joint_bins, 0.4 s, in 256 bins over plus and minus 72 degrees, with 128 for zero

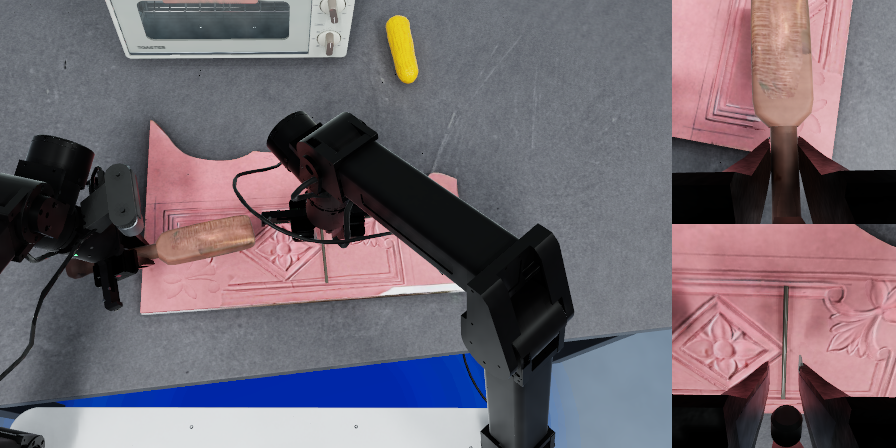R joints 38 117 95 -68 0 34, 303 -67 55, -1 -1 -100, 7 -100 1, 23. L joints -12 85 58 -51 23 61, 265 176 83, 9 -43 -90, -97 -23 1, 21. Camera -3 -4 850, 38 -9 -92, -3 -100 9

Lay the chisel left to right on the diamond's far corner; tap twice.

128 130 120 138 128 128 38 128 128 128 128 128 128 0
